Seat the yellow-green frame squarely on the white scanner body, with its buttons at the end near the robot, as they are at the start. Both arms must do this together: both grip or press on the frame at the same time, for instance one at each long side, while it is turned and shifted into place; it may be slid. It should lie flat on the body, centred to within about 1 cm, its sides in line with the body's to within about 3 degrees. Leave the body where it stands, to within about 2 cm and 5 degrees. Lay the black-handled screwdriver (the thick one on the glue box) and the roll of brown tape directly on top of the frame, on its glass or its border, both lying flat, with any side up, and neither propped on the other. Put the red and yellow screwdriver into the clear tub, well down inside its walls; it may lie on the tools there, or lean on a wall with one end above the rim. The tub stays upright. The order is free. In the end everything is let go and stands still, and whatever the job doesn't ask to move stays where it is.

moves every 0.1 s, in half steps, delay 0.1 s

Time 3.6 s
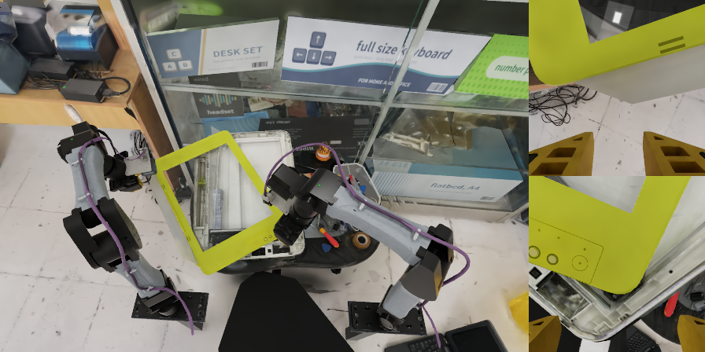C558 R517701334486598511561499580073 L406703373528592527525520405028

R484496493498492500500 L505494503501506494500
R490496494498494500500 L504492501501504494500
R491494496498494502500 L508494498500504492500
R491494496498494502500 L508494498500504492500
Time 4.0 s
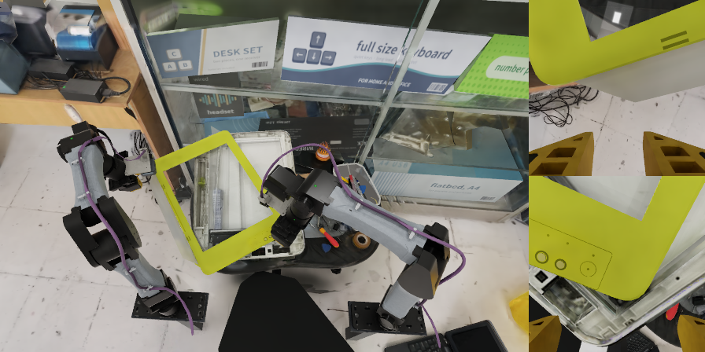C558 R515701333486599511559499581073 L406703373528592526522521405028

R491494496 L508494498500502492500
R493496495 L507498494498502492500
R495498497 L507498492497500495500
L507500492
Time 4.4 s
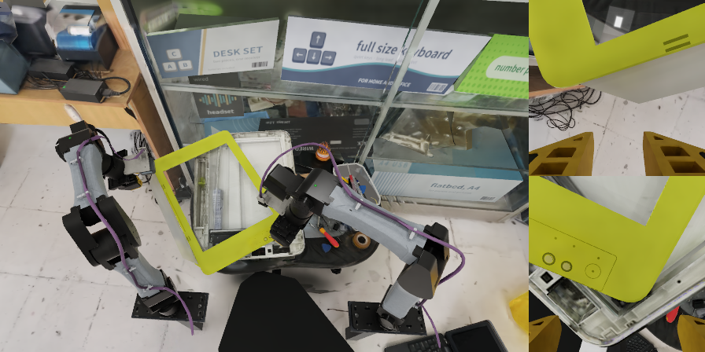C558 R514700333485598510557500582073 L406703374530591527521521405028

L503500495
hold
hold
R503500497
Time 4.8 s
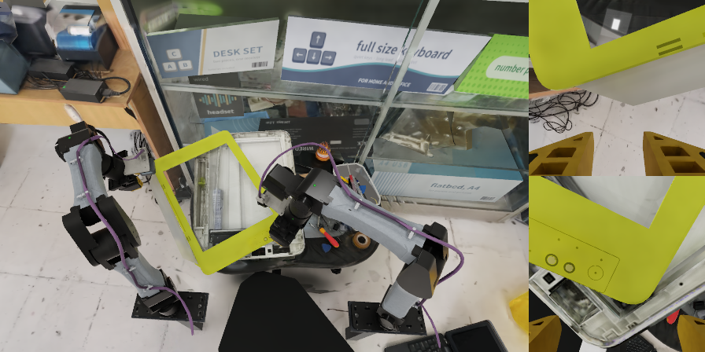C558 R514700333485598510557501582073 L406703373532591526521520404028

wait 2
R504516499 L502524498
R506534499 L503546495
R510548498 L503566493
R510554498 L502566498
R503536503 L495544507510498506500
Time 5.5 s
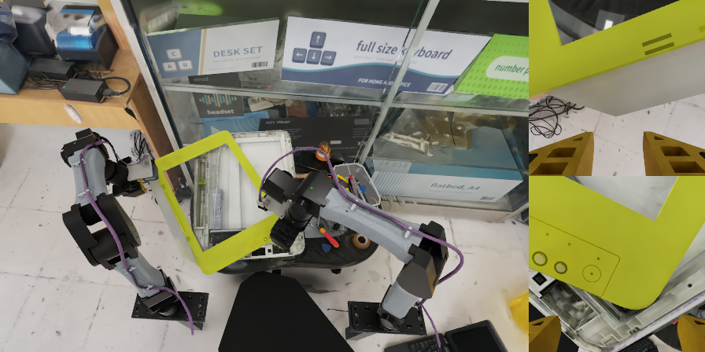C558 R515706332488599508557501583073 L408710371534592522522515404028

R497520507506500507500 L492526512512498508500
R493508508506500507500 L495510515512498508500
R493506506506500507500 L499504513510498506500
R489504507 L507500511507498505500
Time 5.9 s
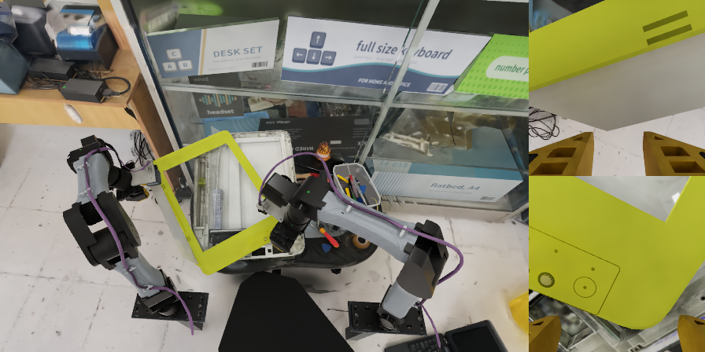C558 R515709333487599508556501583073 L407715371533591523522516404028

R483504506 L513500511507498505500
R488506501500504502500 L520500516505502503500
R490506500500506500500 L530498522505504503500
R497502497500512500500 L537498529505508503500
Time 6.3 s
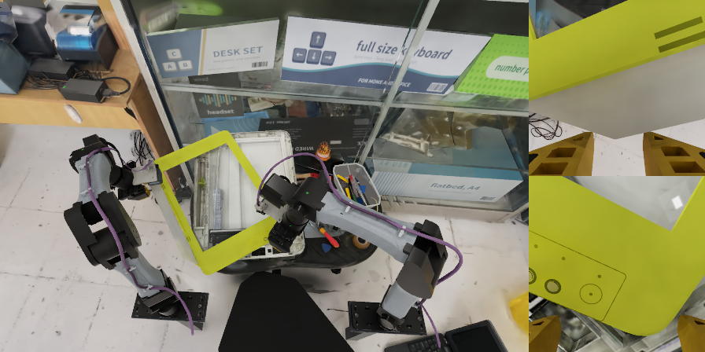C558 R513710332487599508556501583073 L409716373533591524521517404028

R503500493500518498500 L539498536505512503500
R508500488500524498500 L550496548505518503500
R513498483497526497500 L560498556504522501500
R515498482497528497500 L566500557504522499500
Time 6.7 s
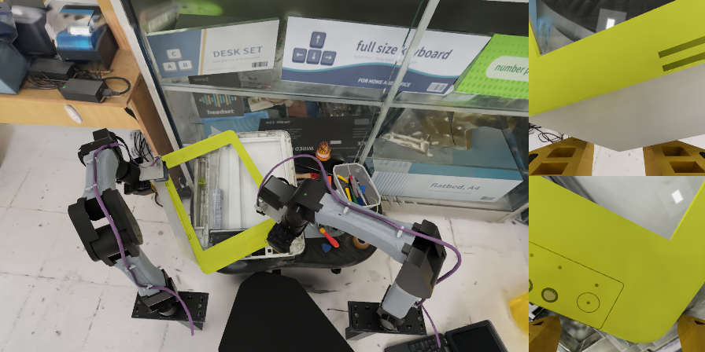C558 R514710331488599508560501580073 L413715377532592523515519403028

R516498480497528497500 L568500555503522497500
R516496482497530497500 L569500554501522496500
R517496484499530496500 L573500553501522494500
R517494486499530496500 L577500552501522494500
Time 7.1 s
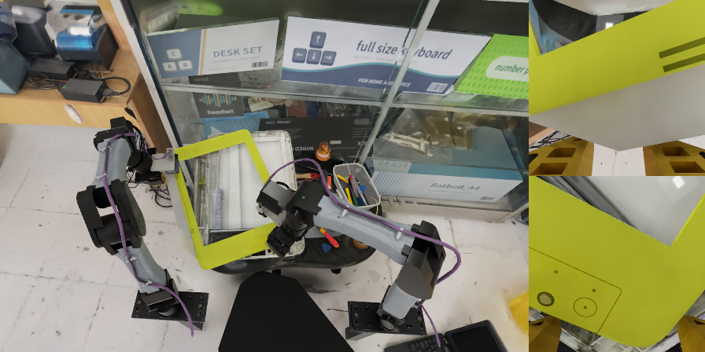C558 R515710328492600506568501573073 L420715386533592520504520402028

R517494486499530496500 L578502548501522494500
R518494488500530498500 L580502546500522492500
R516492490502530500500 L579502542500522492500
R515492495502526500500 L569502532498518492500
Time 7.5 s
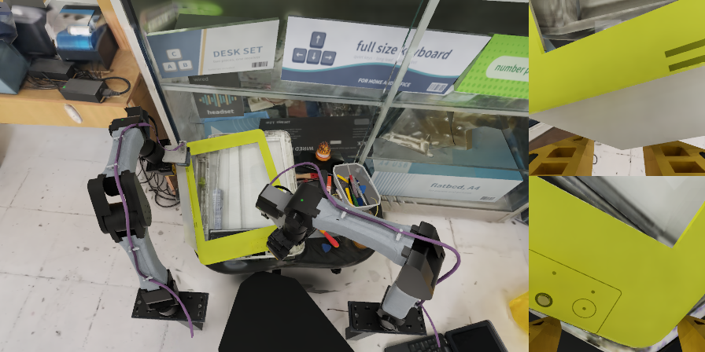C558 R516711325495600504574501567073 L427715393534593517495520402028

R513492495504524501500 L563502527500506492500
R514492497506522501500 L558502522500498492500
R514492497507520503500 L556502520500492492500
R514494499507518503500 L557502524500492492500
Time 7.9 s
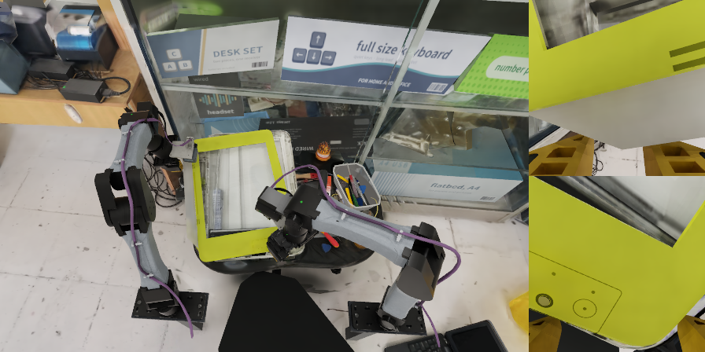C558 R516710323497600502580501560073 L432716397534593515492519402028

R515494501509516502500 L557502524501492494500
R513496501509516502500 L553502525503486493500
R511496502509516502500 L550502524503480493500
R511498504509516502500 L548502524503476493500
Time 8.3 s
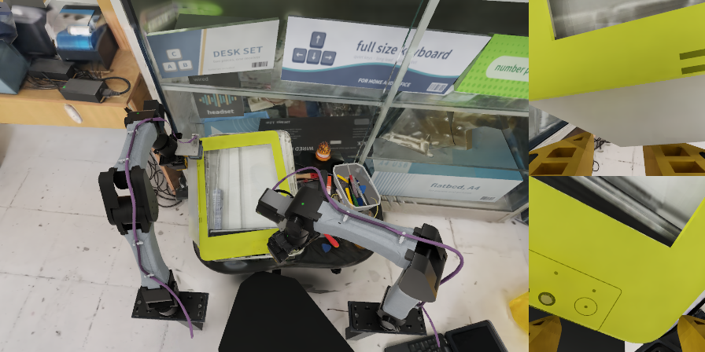C558 R517710322497600502583502556073 L436716399534593516497518402028

R512498506509514502500 L544502521503478493500
R512498506509512502500 L538502516505486495500
R510498508509510502500 L536502513505492495500
R510498508509508502500 L533500511507498496500
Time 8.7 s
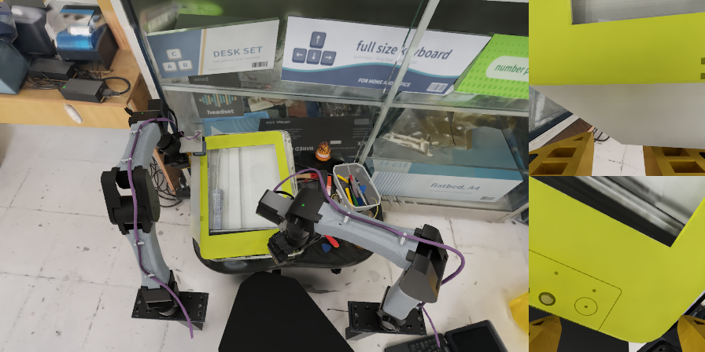C558 R517710321497600502584502554073 L437716400532593518508516402028

R510498508509508502500 L535498511507500496500
R510498508509508502500 L535498511507502496500
R508498508508508500500 L533496509507502496500
R506498509508506500500 L526494505505502495500
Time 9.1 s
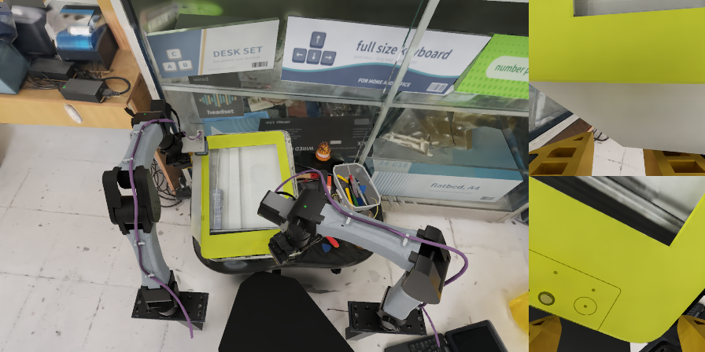C558 R518710321496600503585502552073 L439717401531593520509518402028

R502500510506504499500 L519494502503502493500
R502500510 L518494500503502493500
R502500508 L518494500503502493500
R499500506 L519494502503502493500
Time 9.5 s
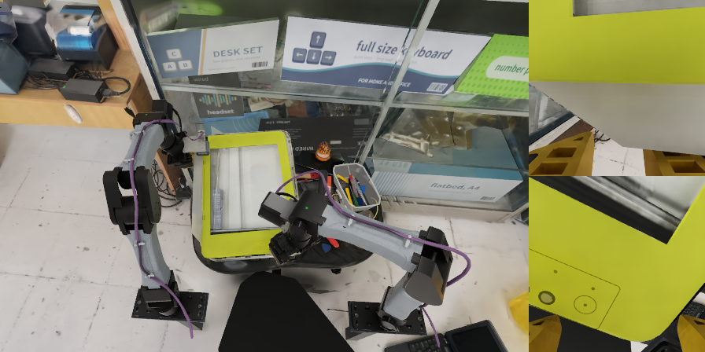C558 R518710321496600504586501551073 L439717401531593521509519402028

R499500506 L518494500501502494500
R499500506 L518494500501502494500
R499500506 L518494500501502494500
R499500506 L518494500501502494500
R499500506 L518494500501502494500
R499500506 L518494500501502494500
R499500506 L518494500501502494500
R499500506 L518494500501502494500
R499500506 L518494500501502494500
R504498507 L522494505501502494500
R506498509 L525492509501502494500
R506498509 L525492509501502494500
R506498507 L525492509501502494500
R506498507 L520494506501502494500
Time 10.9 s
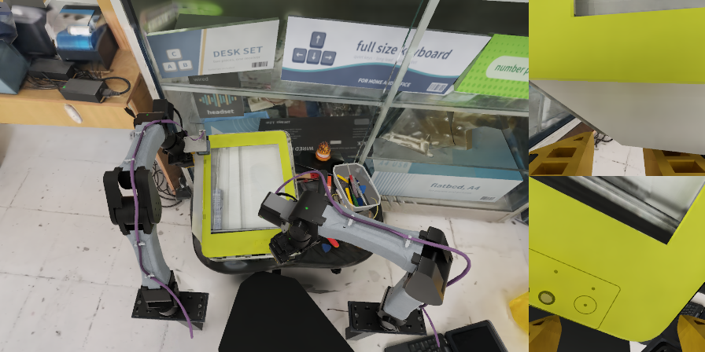C558 R518709321497600505586500551073 L440716402531592522509520402028

R503498505 L519494504499502494500
R503498505 L519494504498502492500
R503498505 L519494504498502492500
R503498505 L519494504498502492500
R503498505 L519494504498502492500
R503498505 L519494504498502492500
R503498505 L519494504498502492500
R503498505 L519494504498502492500
R503500503 L519494504498502492500
L519494504498502492500
